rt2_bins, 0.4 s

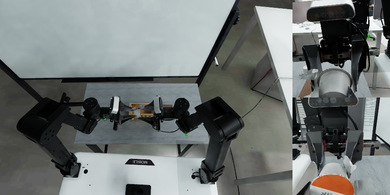R 236 4 132, -5 100 -1, 100 5 -1, 43. L 234 37 138, 6 -100 0, -100 -6 -1, 30. Camera -86 -24 817, 51 1 -86, 4 -100 1

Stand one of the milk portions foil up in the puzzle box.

0 128 128 128 128 128 128 139 128 128 129 127 127 128 96
